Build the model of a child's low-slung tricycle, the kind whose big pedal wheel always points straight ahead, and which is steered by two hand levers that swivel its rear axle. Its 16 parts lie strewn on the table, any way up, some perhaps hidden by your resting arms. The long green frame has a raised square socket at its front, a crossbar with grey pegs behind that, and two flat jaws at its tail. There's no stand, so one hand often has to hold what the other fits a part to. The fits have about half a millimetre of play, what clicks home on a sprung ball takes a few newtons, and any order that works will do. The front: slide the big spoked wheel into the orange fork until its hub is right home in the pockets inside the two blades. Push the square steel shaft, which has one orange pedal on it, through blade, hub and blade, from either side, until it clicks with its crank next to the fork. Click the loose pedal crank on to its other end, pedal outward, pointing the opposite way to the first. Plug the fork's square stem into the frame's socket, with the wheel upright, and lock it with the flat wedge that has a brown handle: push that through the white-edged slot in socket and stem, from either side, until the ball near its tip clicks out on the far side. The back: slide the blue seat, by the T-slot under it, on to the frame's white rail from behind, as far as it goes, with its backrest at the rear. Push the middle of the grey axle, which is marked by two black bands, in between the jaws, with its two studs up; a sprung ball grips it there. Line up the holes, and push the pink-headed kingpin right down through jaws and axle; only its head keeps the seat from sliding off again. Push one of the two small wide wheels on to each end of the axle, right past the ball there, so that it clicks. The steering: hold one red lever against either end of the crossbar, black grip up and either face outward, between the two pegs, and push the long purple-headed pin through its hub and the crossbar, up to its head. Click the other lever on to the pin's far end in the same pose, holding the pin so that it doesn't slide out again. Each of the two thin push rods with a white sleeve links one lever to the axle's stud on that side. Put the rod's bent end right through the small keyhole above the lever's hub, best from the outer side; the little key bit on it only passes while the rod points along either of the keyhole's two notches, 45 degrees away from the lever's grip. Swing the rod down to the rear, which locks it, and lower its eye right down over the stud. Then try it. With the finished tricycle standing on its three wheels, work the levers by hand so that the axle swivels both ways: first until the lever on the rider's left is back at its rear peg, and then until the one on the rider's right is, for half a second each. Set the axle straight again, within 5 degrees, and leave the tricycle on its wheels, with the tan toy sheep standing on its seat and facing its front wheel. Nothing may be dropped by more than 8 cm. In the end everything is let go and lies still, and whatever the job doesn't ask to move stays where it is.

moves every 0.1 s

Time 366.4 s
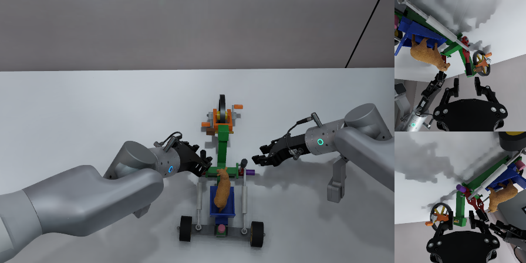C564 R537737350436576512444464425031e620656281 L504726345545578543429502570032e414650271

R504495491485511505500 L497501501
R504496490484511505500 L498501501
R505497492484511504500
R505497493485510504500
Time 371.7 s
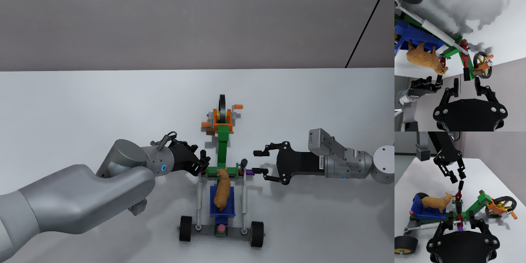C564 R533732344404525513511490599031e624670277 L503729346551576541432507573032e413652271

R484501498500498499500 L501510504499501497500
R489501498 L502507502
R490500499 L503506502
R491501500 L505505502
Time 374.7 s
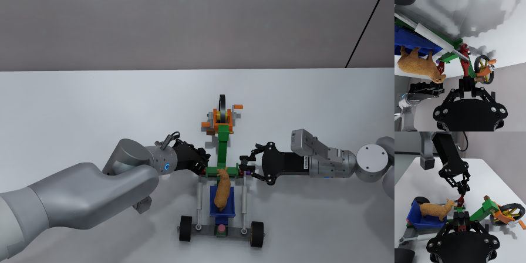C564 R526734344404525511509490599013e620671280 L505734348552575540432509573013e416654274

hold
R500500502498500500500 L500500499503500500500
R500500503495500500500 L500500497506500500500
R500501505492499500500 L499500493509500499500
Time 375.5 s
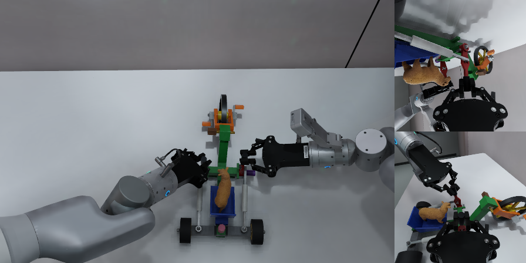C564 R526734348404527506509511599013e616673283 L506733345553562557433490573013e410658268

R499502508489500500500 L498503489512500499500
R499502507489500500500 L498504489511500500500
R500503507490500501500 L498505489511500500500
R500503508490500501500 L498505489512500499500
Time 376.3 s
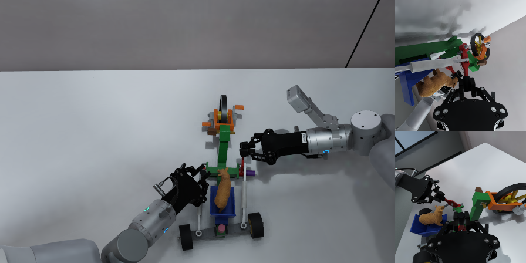C564 R527735353404526498508538592013e605678286 L505735339554540574433468567013e408665265

R500503504493500500500 L499506493507500500500
R500503504494500500500 L499505494506500500500
R500503503494500500500 L499505495505500500500
R500503503497500500500 L499504497
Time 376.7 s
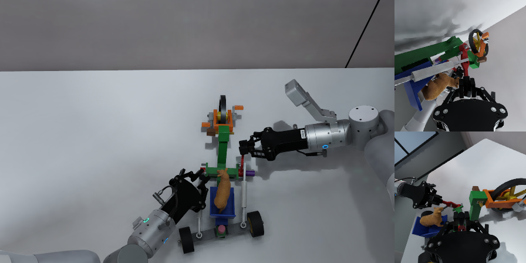C564 R526736354404526495508546589013e600681288 L505735337554533577432462563013e408667265

R500502501 L500504498e499506497
Re502504498 L500503498e499505497
L499503498
L498502499
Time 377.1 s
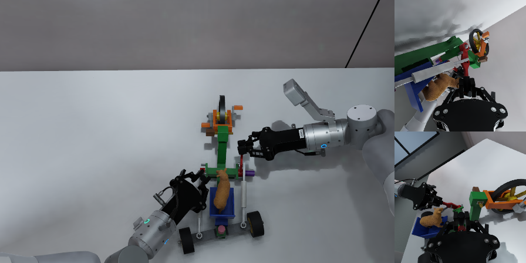C564 R526736354403525495507546589013e599682287 L505736337554533577432462563013e408669265

R503502500 L499502499
R502501500 L499502499
R502501500 L499502499
L499502499
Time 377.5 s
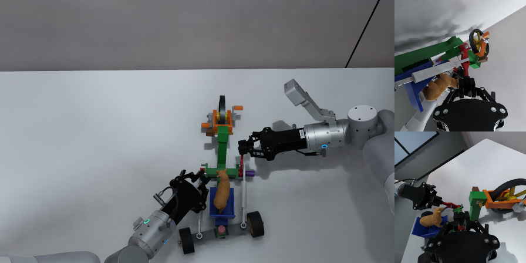C564 R526736354403525495508546589013e600682287 L505736337554533577433462563013e408669265

hold
hold
hold
hold
hold
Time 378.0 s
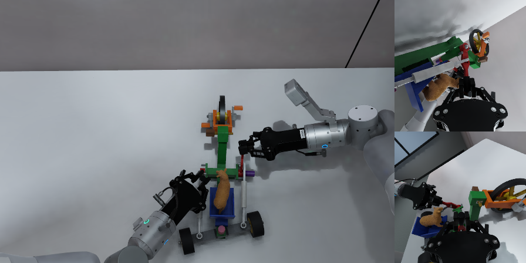C564 R526736354403526495508546589013e600682287 L505736337554533577433462563013e408668265

R500500499503500500500 L500500501497500500500
R500499497505500500500 L500499503495500500500
R500497494509500500500 L500498506492500500500
R499496491512500500500 L500497507489500500500
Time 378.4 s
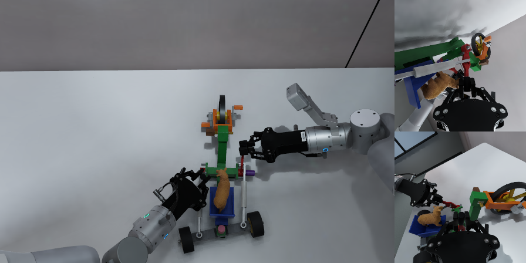C564 R526735354403526499509536593013e606680286 L505736338554540574432469567013e407666264

R499496489512499499500 L500495509488500501500
R498496488512498499500 L500495510489500501500
R498497488512498500500 L500495511489500501500
R498497487512499500500 L500495511489500501500
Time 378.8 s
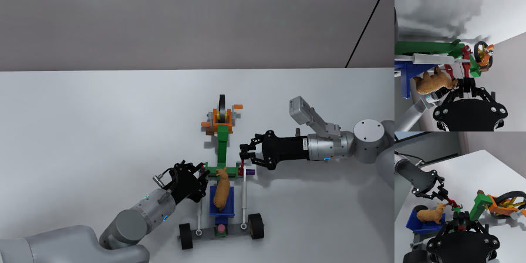C564 R526734351404526504509518598013e614676283 L505736341554554565433482571014e408662265

R498498487512499499500 L501495511489500500500
R498498487512498500500 L502495511489500500500
R498499488512498500500e513500492 L502495511490501501500
R498499489512499500500 L503494511490501500500
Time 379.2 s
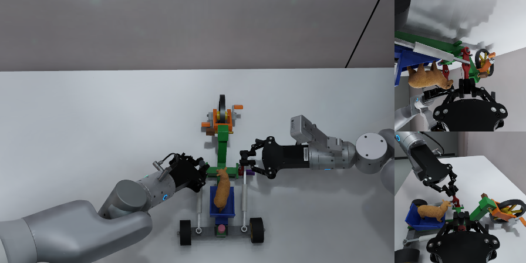C564 R526733347404526509508498600013e619675280 L505735344553565553433495574013e410659268

R498499489512499500500 L502495511489500500500
R498500488512499500500 L502496512490500501500
R498500488511499500500 L503496512490500501500
R498501488511499500500 L503496511489501500500
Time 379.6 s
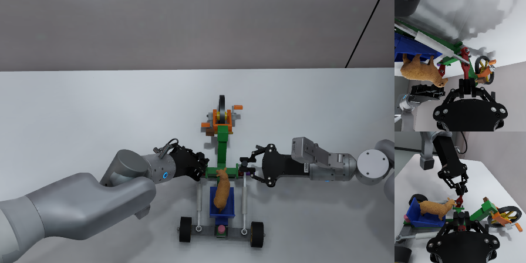C564 R526734343404524513508480598013e623674277 L505736347553575541433508574013e414656272

R498501489512499499500 L503497512490501500500
R499501490512499499500 L503497512490500500500
R499501490512499500500 L503498512490500500500
R499501491511500500500 L503498512490500501500
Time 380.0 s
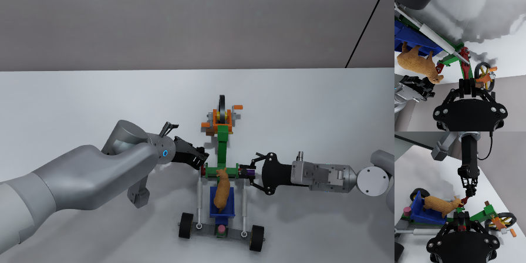C564 R526735339404523517507462592013e626673275 L505736350553581527433521571013e420655277

R499501494506500500500 L503498509495500501500
R499501494506499500500e504505495 L504498509496500500500
R498501493509499500500e504507494 L503499508492501500500
R498500494507500501500 L503499509494500500500
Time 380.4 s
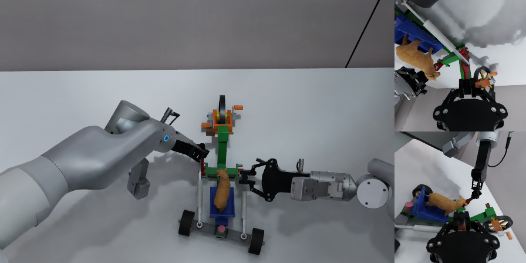C564 R526736337404521520507451587013e628675273 L505737352553583517433528569013e426654281

R498500495506500501500 L503499508496500500500
R498500495506499501500 L503499507496500500500
R498500497 L503498506
R499500498 L503497505
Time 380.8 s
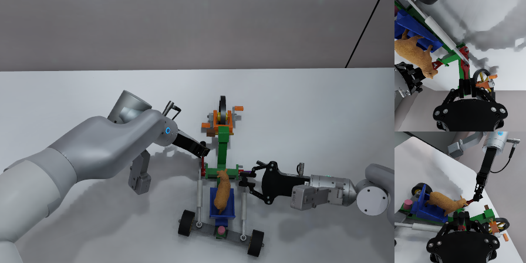C564 R526736336404519521508446584013e628676272 L505737353552584512433532567013e429655284

R499500498 L502497504
R498500499 L502497504
R498500499 L502497504
R498500499 L502497504
R498500499 L501497504
R498500499 L501497503
R498500499 L501497502
R498500499 L500498502
R498500498 L500498502
R499500498 L500499501
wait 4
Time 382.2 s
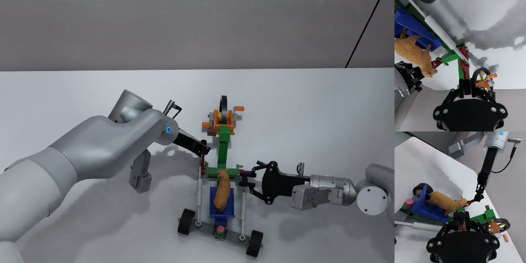C564 R526736336404519521507446584013e628676272 L506737353552584513433532567013e430654284

hold
hold
hold
hold
R500499502497500500500 L500499499502500500500
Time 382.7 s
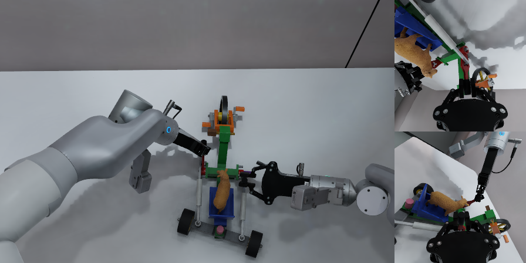C564 R526736336404519520507447584013e628676273 L506737353552584513433531567013e429654283

R500499503495500500500 L500499498504500500500
R500498507492500500500 L499498496507500499500
R501497510489500500500 L500498494510501499500
R502497512488501500500 L499498492511501499500
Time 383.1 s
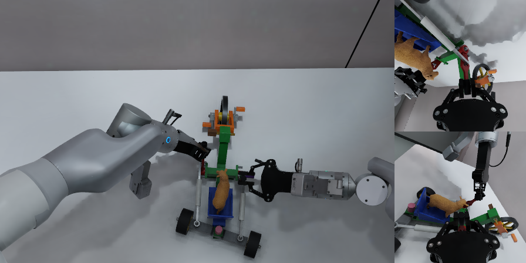C564 R525735337404521516506460591013e626675274 L506736352553582523434523571013e424655280

R503497513488501500500 L499498491511500499500
R503497513489501500500 L499498490510500499500
R503497513489501500500 L499499490510500500500
R503498513488501500500 L500499490510500500500
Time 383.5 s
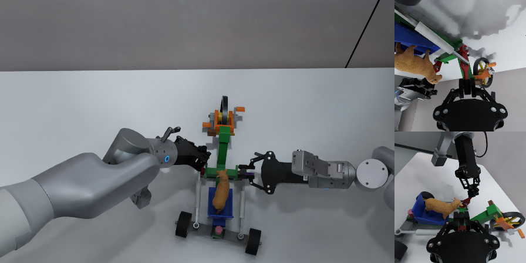C564 R525734340403523511506477597013e624675276 L506735350553577536434511574013e417655275

R503499514489501500500 L500500490510501499500
R503500511494501500500 L500501493506501499500
R503500510494502500500 L499502493505500499500
R503500511490502500500 L500501492507500500500
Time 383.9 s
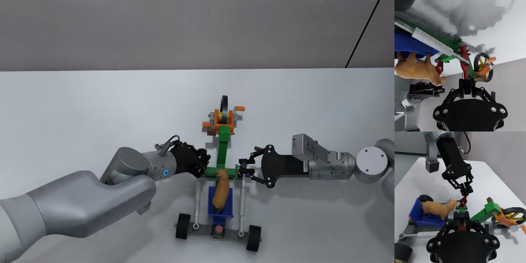C564 R526734342403523509506488599013e622676278 L506735348554572543434504575013e414656272

R503500509492501500500 L500502492506500500500
R503501509495501500500 L500502493504500499500
R503501509494501500500 L500502493504500499500
R503501507496502499500 L500502494
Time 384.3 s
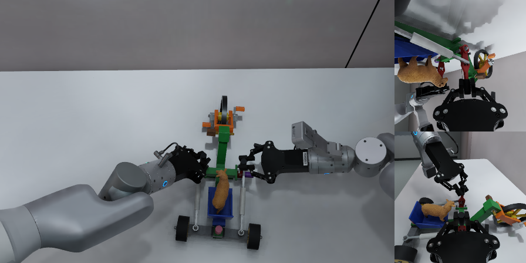C564 R526734344403524506505499600013e619677280 L505734346555567550434498575013e411658270

R503501506 L500502496
R503501504 L500502497
R504501504 L500502497
R504501504 L500502498
R504501504 L500502498
R503501504
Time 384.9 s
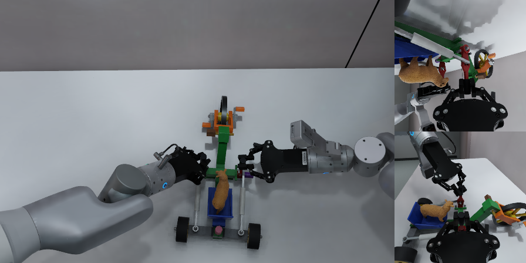C564 R525734345403524506506499600013e619677280 L505735346555567550434498575013e411658269

R503501503
R503500503
R503500502
R502500502e501504498
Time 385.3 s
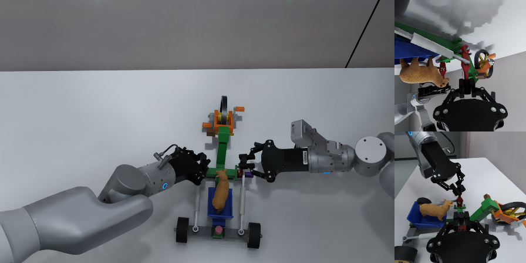C564 R526734345403525507507499600013e619677279 L505735346555567550434498575013e411658269

Re501505498
hold
hold
hold
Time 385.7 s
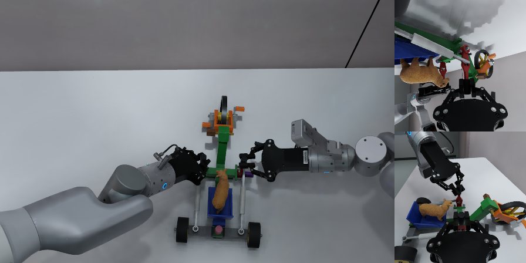C564 R526734346403525507507499600013e619677279 L505735346555567550434498575013e411658269

R501500500500499500518 L500499499500500500518
R503500499500499500518 L499498499500500500518
R499498499501500501512 L496495498500500500512
R496498499 L495493497
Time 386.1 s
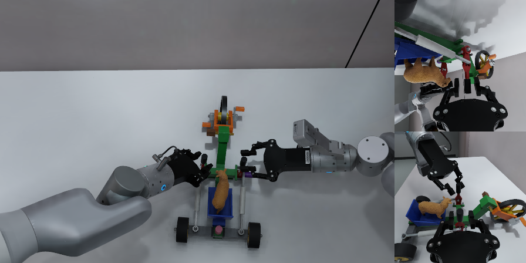C564 R527735346403525507507499600030e620678279 L505734344555568549434499575030e410657268

R496498499 L490486493
R497498499 L486480490
R500497498 L477477492
R504496498 L471478494
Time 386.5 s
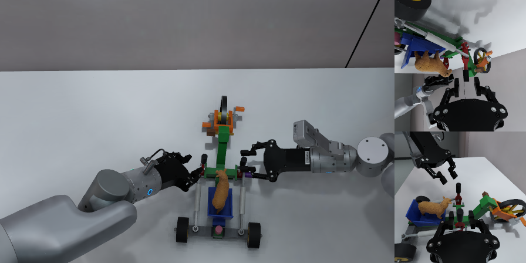C564 R528735346403525508508499600030e620678279 L498728340555568549435499576030e405655261

R504496498 L479485499
R506495499 L478487502
R510493498 L471487501
R514492499 L463486503
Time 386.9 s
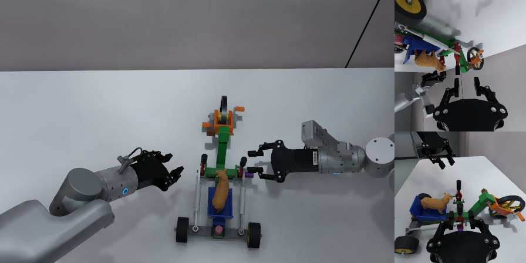C564 R531734345403525507507499600030e622677277 L489724339555568548435499576030e400655253

R516491498 L463486504
R517490496 L463485504
R517490497 L464485504
R522488494 L471488504
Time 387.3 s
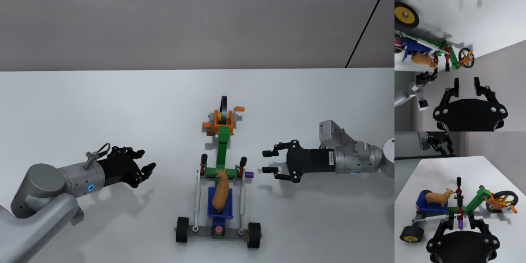C564 R540732344403525507507499600030e626675274 L474719339555568549435499576030e396656242

R528486491 L477490503
R523488493 L485493502
R522488492 L492495503
R526486488 L497497502
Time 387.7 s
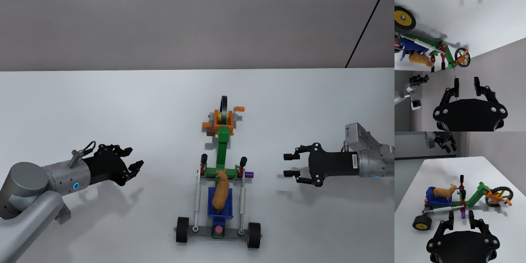C564 R551728340403525507507499600030e632673269 L469717339555567549434499575030e395656239

R527487491 L499498502
R521488492 L499498502
R517490493e509500488 L499498502
R515491494e507501490 L499498501
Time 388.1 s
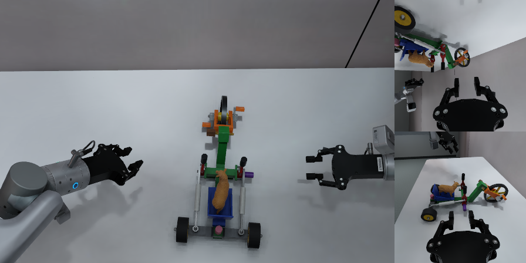C564 R561724338403525508507499600030e637671264 L469717339555567549434499575030e395656239

R511493495 L500498501
R508494495
R505494497
R504494498
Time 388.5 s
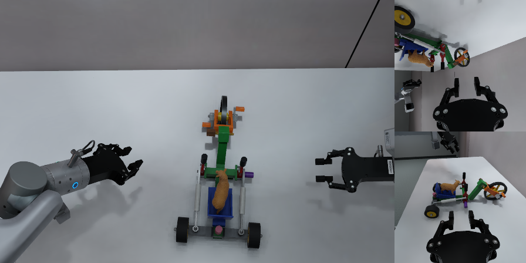C564 R565723336403525507507499600030e639671261 L469717339555567549434498575030e395656239

R504494498
R506494498
R505494498
R505495498
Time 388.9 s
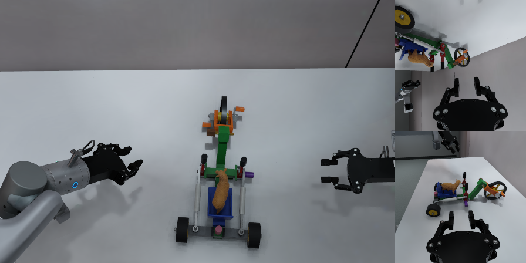C564 R567722335403525507507499600030e640670260 L469717340555567550434498575030e395656239

R503496499
R500496500
R499496500
R499497500
R499497500
R498497500
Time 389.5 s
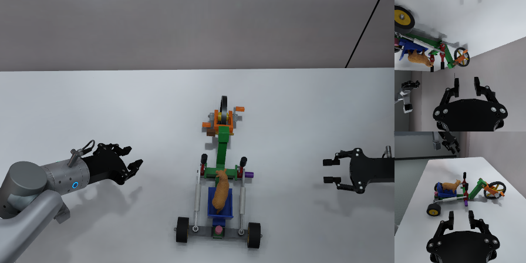C564 R568722335403525507507499600030e640670260 L469717340555567550434498575030e395656239

R498498500
R499498500
hold
hold
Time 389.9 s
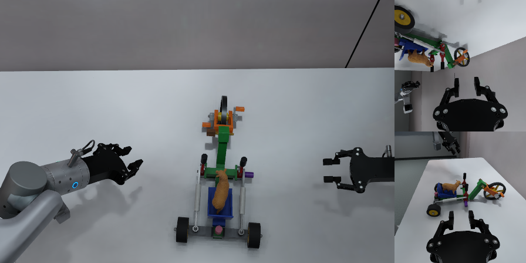C564 R568721335403524507507499600030e640670260 L469717340555567550434498575030e395656239

hold
hold
hold
hold
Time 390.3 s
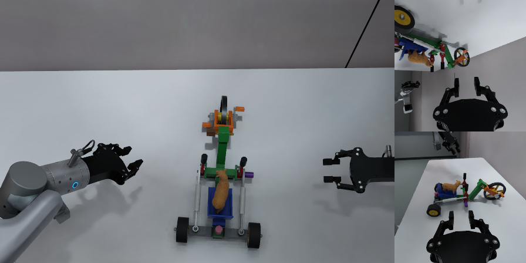C564 R568721335403524507507499600030e640670260 L469717340555567550434498575030e395656239

hold
hold
hold
hold
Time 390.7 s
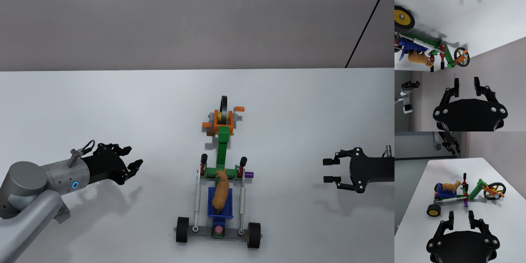C564 R568721335403524507507499600030e640670260 L469717340555567550434498575030e395656239

hold
hold
hold
hold
